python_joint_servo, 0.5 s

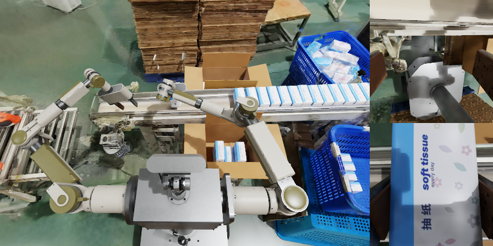R joints 3 110 -45 -115 -82 -114, 658 51 116, 50 -4 -86, 0 -100 5, 55. L joints -13 41 -92 -109 81 -45, 541 309 146, 10 -33 -94, 1 -94 33, 83. Camera -143 -34 1091, 52 2 -86, 1 -100 -2
right.servo_j([0.061, 1.917, -0.789, -2.011, -1.423, -1.987])
right.gripper.move(0.055)
left.servo_j([-0.224, 0.716, -1.612, -1.895, 1.420, -0.790])
left.gripper.move(0.083)

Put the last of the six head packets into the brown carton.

right.servo_j([0.099, 1.859, -0.930, -1.946, -1.458, -1.985])
right.gripper.move(0.042)
left.gripper.move(0.084)
